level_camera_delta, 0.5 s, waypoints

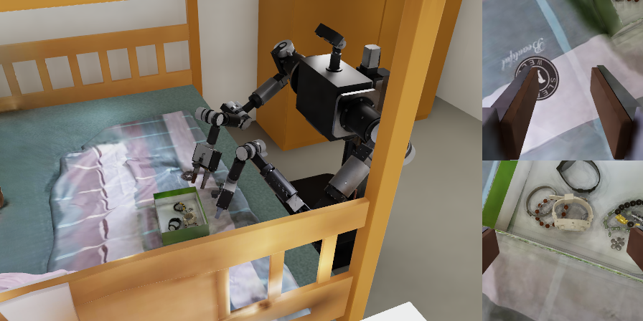R -187 1130 1476, -31 83 -46, -58 22 78, 73. L -88 1108 1258, -33 94 -2, 16 8 98, 30. Camera 1308, 0 56 83, 100 0 0

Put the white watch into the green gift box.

R500499501500500500499 L500500500500500500499
